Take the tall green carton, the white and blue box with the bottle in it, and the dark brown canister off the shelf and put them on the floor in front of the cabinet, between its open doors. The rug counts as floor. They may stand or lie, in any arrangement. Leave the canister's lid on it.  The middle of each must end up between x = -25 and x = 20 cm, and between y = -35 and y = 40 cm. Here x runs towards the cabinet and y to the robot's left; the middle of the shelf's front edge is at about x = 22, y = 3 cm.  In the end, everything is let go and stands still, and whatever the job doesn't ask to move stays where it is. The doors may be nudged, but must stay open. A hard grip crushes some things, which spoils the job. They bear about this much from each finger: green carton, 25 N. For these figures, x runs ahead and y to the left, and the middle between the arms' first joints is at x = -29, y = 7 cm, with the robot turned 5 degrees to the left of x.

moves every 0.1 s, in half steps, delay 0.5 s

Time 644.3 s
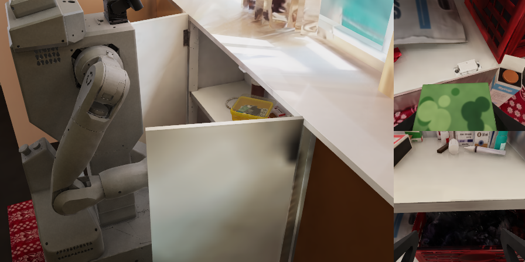C534 R541771584587536534536502407088e391759531 L506850645583556507508500400051e367765650

L515520491
L510512491
L507502492
L507496492
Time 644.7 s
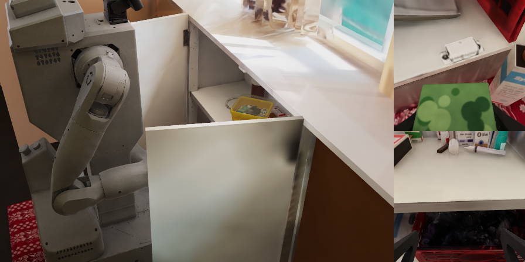C534 R541771584587536534536502407088e391759531 L512871644580559502502500400051e385768649

L508492490
L507494492
L507494494
L506496496
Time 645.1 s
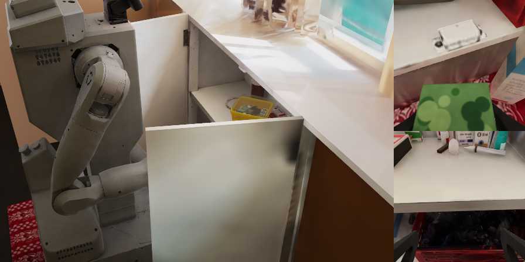C534 R541771584587536534536502407088e391759531 L513877643580560502502501400051e391768647

hold
hold
hold
hold
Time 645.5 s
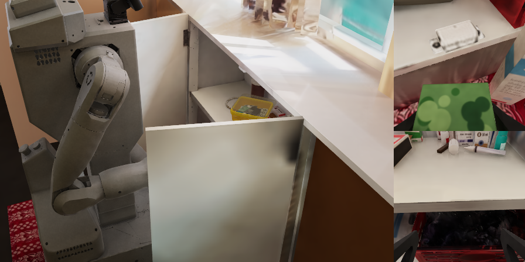C534 R541771584587536534536502407088e391759531 L513877642581559502502500400051e391768647

hold
L499504502500502500490
L500508500
L499506502499500502529
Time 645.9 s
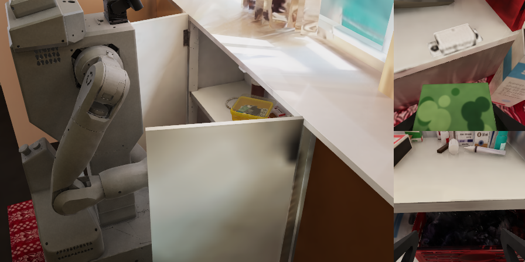C534 R541771584587536534536502407088e391759531 L514876642581559501502500400051e392768647

L499502502499498502530
L490488503499500502521
L487472501
L479442509
L458430518502498501500
L446408528501496498500
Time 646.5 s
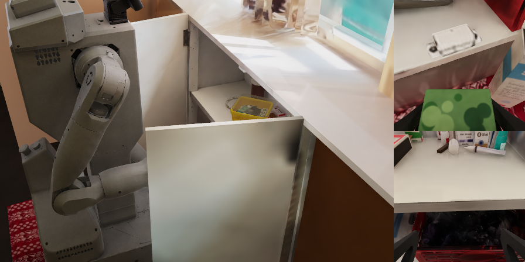C534 R541771584587536534536502407088e391759531 L514876642581558500501500400075e391768648

L445392534
L450380538501494498500
L456378540501492496500
L459378537500490496511
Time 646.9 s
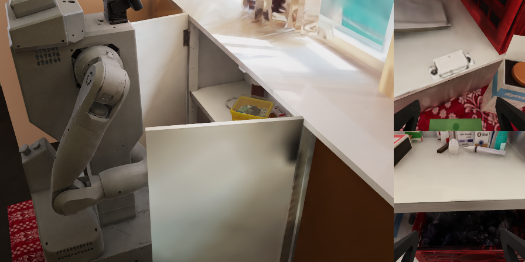C534 R541771584587536534536502407088e391759531 L515863641583556499500500400078e383768650

L461380532500490496511
L465382533500484494507e429476482
L471382536500480494500e440478467
L479380537500476496500
